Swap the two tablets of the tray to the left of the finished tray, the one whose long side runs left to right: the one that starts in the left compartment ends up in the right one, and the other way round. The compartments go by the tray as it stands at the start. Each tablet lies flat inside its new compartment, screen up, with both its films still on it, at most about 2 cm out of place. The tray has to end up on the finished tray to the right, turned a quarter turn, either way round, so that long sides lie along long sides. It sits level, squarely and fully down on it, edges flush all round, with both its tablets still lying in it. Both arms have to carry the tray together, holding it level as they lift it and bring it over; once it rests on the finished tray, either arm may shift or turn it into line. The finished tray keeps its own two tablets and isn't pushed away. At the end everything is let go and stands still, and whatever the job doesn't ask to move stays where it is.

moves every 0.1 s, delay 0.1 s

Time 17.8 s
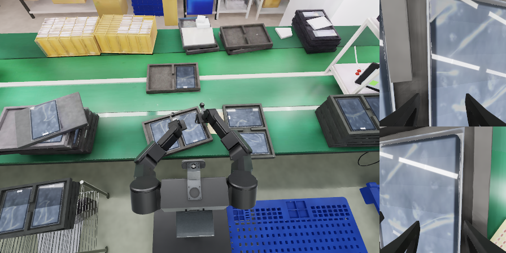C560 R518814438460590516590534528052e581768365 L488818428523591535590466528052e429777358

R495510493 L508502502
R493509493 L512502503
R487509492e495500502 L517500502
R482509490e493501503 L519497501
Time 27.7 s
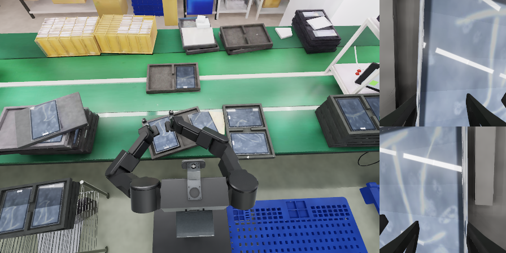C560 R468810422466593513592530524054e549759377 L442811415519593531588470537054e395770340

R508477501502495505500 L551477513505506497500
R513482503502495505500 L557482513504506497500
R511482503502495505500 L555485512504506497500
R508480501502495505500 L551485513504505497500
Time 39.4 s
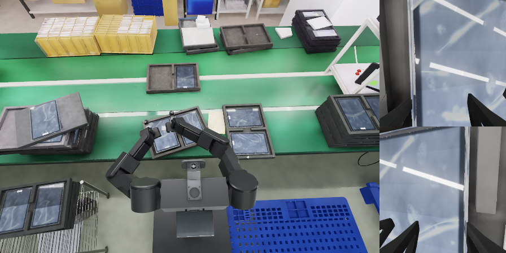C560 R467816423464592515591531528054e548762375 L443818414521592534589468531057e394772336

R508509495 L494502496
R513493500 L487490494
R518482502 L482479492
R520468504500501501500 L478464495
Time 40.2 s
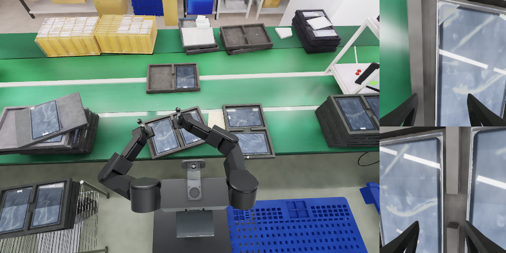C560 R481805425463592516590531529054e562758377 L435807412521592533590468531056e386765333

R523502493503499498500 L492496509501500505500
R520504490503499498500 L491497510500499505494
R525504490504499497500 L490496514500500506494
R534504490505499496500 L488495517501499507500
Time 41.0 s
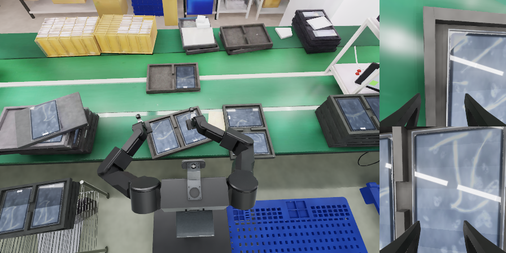C560 R504804424473591530593517531049e582758372 L428806419508594533593481531050e387760340

R529503495503501497500 L495494513501500505500
R524501494503500498500 L495496511500500504495
R523500493505499498500 L493497514501500506495
R534502491505500497500 L491495517501500507500
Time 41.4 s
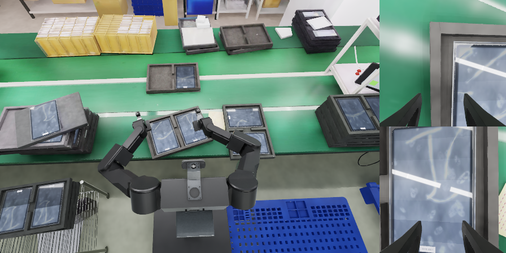C560 R517803424477590538594511532048e592757367 L425806423500594533594489532045e388757344

R528506493502501497500 L495495512501500504500e501487512
R522504493503500498495 L494496512501500504500e501487512
R519502493504499498495 L491495512500500506500
R525504491503500497500e519505482 L488495513501499506500
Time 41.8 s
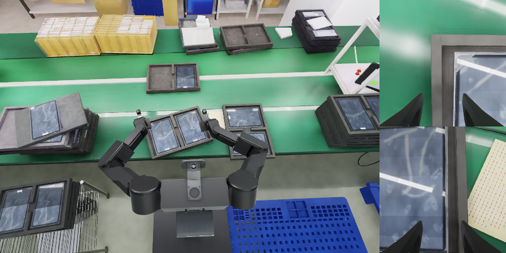C560 R527803424481588543595506531044e600756363 L424806427496595532595493531045e389755347

R524505493502500497500e516505483 L492495511501499505500
R512505492501500500500 L497496508501500504500
R506506495 L500500507
R503509496 L499503506
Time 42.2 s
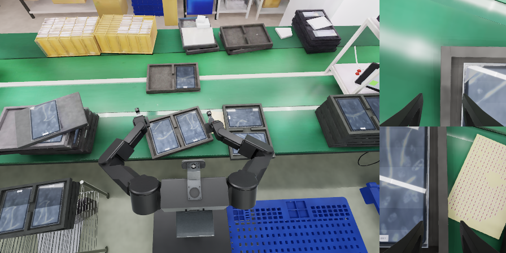C560 R536804423485587546595501531043e605756359 L421806429491594532595499532045e390753350

R502513495 L499506504
R503513496 L499507502
R504512497 L500506502
R505513498499501499500 L500508500
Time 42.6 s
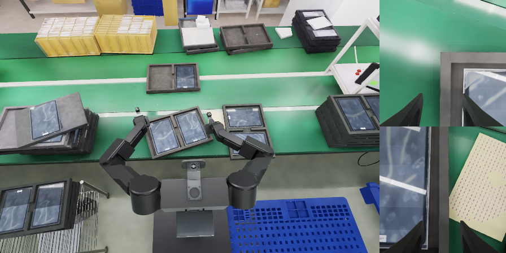C560 R535806422483587547595501532043e606758357 L420808431490594534595499532045e391754350

R506514498 L500509499
R505512498 L501507499
R504510497 L501504499
R503507498
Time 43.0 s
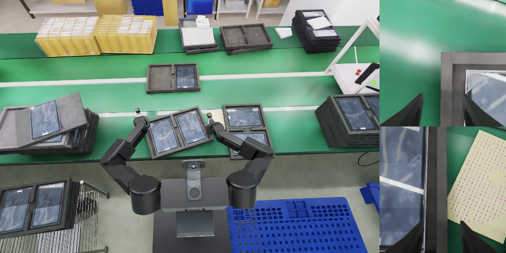C560 R536808422484586547595501532043e606758357 L420810431489594533595500532045e391755350

R503507497
R503506497
R502505498
R502502500
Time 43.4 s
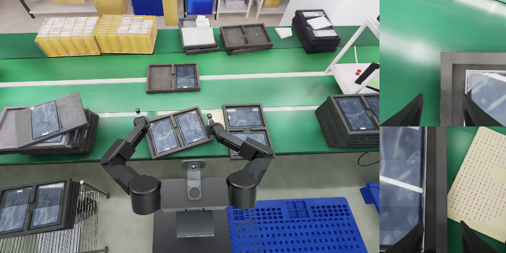C560 R536810421484587547595501532043e606759356 L420810431489594533595500532045e391755350

hold
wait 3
R500507501 L499508501
R500515501 L499515501
R500521500 L498521500
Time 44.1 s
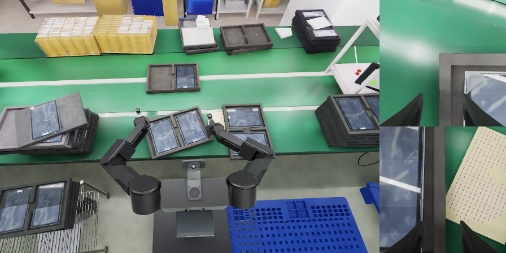C560 R537811422484587547595500531043e606759356 L420812432490593534595499531045e392756350

R498521499499499500500 L498522500
R496513499 L498513500
R494508499 L498506499
R493507498499500501477 L500502501500500501474
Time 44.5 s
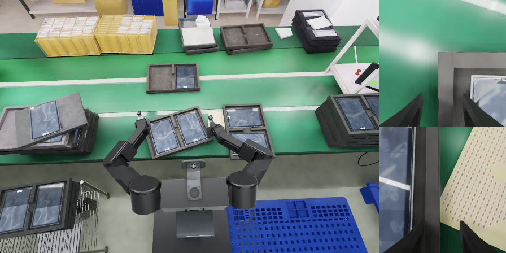C560 R539817423485587547595500531043e605761355 L420818431490594533595499532045e394759350

R492507498500500501477 L501504502500500501474
R497509498500501500488 L502506502500500501487
R501510499 L498507500
R501508499499501499482 L498504499500500501483
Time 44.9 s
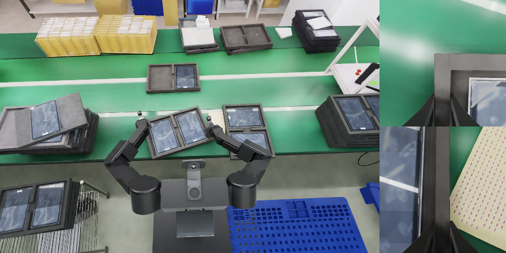C560 R536818422482586548595501532019e604763355 L421820432489594533595499532018e395759350

R501507499498501499481 L499502499499500501482
R502506500499500499484 L498502499499500500485
R502505500499500499484 L499501499500500500485
R502506500499501499484 L498501499500500501485
R502487500 L498483499
R502468500 L498464499
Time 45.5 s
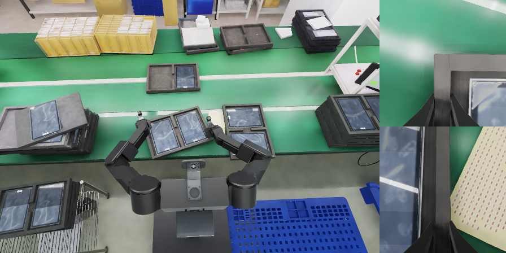C560 R536818422483586548595501532017e604763355 L421820432490594533595500532017e395759350

R502451500 L500448502
R500440505503499501490 L498433510505501501490
R514448509506499502490e518482496 L512440515508501501490
R528462508506499502490e525486485 L526455513508501501490
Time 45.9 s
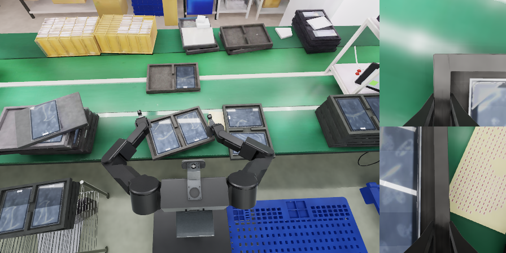C560 R538808420485589543595500532017e607758356 L423810428490596526595501533017e393755352

R535478501504500501490 L532474507506501501490
R536487498 L533483504504501501490
R534488499 L532482505505501501490e513489518
R537486501503500501490 L534480507506501500490e515486521
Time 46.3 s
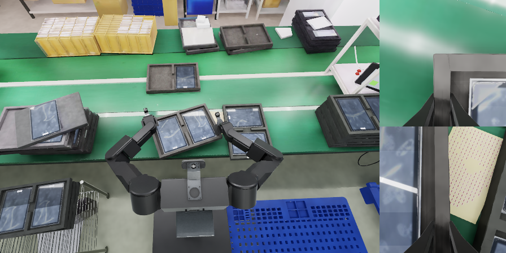C560 R551804419484589544595500533017e616754349 L436806427489596527594501533017e397754357

R523485503503501501490 L520479510506501501490
R524487503503501500490 L521482509505501501490
R527489502503500501490 L524483507504500501490
R540488502503500500490 L536484506505501500490
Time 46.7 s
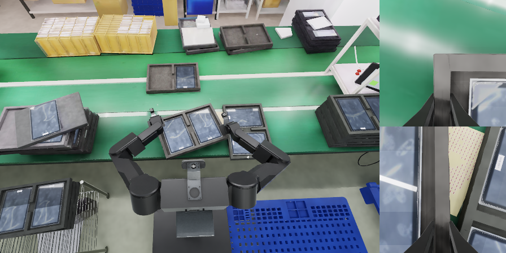C560 R563804418484588544594501533017e623750342 L448806426489595528594502534017e404753363

R543488502503501500490 L538484507505501500490
R539489503503500501490e516489478 L536483507505501501490e524489520
R538489503e514490479 L535483507505501501490
R538489502 L535483508505501501490
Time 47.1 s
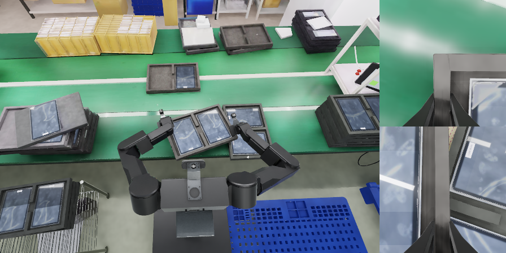C560 R576804417483588544594501534017e629745335 L461806424489595528594501534017e414753368

R540488502503501500490 L536485507505501500490
R539489502 L536485508505501500490
R538489502 L535486507504500500490
R539489503 L536485508504500501490
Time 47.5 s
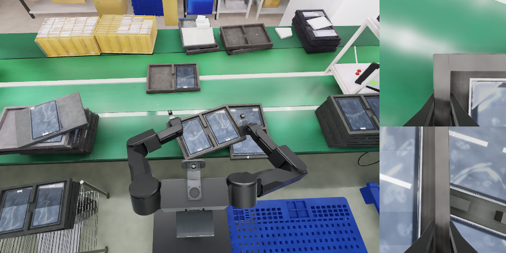C560 R591804416483588544594501534017e634740329 L476806423489595528594501534017e425754373

R540489503 L537485508504501501490
R525488505 L522484510505501500490
R525489504 L521485509505500500490
R528489504503499501490 L527486507504500500490
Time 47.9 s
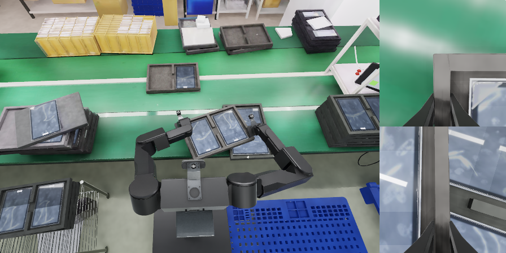C560 R603805415483588544594501534017e637736325 L488806422489595529594501534017e437754377

R541490502 L539487506504501500490
R544489502 L541486507505501500490
R540490503 L536486507505500501490
R540490502e502497494 L536491504
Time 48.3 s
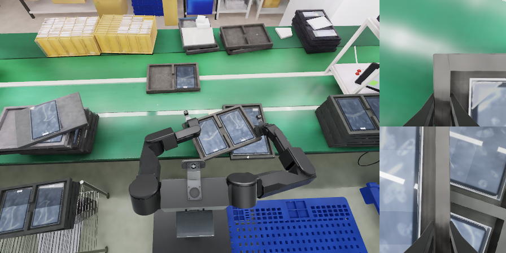C560 R617805415482587545594501535017e638733322 L502805422488595530594501534017e449754377

R539492502e501499496 L536497502
R534493504503501500490 L531496504
R526495504 L524498504
R519493506 L516496505
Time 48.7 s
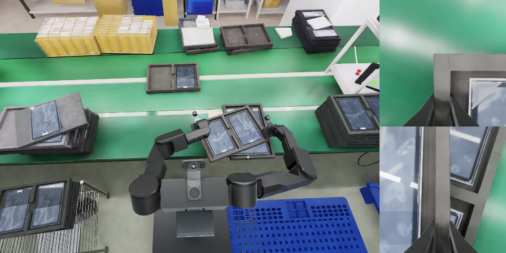C560 R630807413482588544594502535017e638733321 L515807420488595530594501534017e462757376

R509495509503501500490 L507498508
R503498510504501500490 L501501509503499500490
R500500509503500500490 L498504507e500502499
R501500507 L499503506e499500500
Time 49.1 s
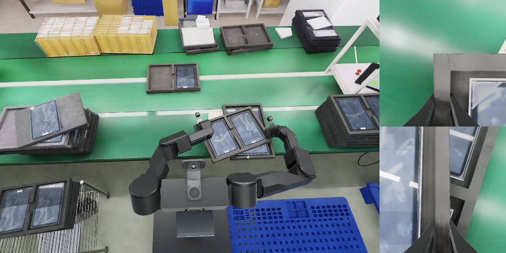C560 R634809413483588545594501534017e638734322 L519810420488594531594501534017e467759374

R501499506 L498498507
R500501506 L498500506
R501503505 L498502506
R501506505 L497503507
